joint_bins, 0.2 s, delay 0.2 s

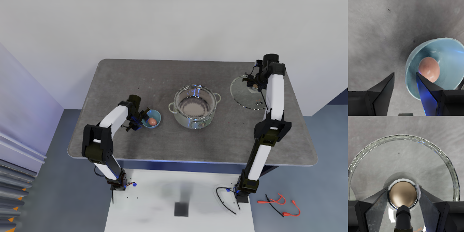R joints -8 119 132 -75 -1 0, 485 -372 224, 41 -7 -91, -15 -99 1, 45. L joints -9 93 62 -45 8 -56, 320 226 58, 17 -17 -97, 70 -67 24, 35. Camera -164 21 987, 51 3 -86, 5 -100 -1

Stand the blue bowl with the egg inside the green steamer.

128 128 128 128 128 128 0 128 130 126 132 128 128 87
